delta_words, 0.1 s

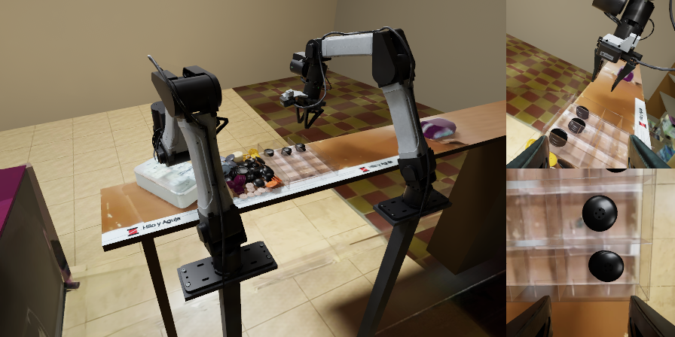R 173 455 986, -18 98 -12, -36 4 93, 48. L -100 393 853, 78 -1 63, 57 -42 -71, 49. Camera 578, 0 55 84, 100 0 0

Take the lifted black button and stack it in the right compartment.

R left 2 up 49 near 4 tipnear 3 ccw 1 tipleft 10 close 1 L right 0 tipaway 0 open 1
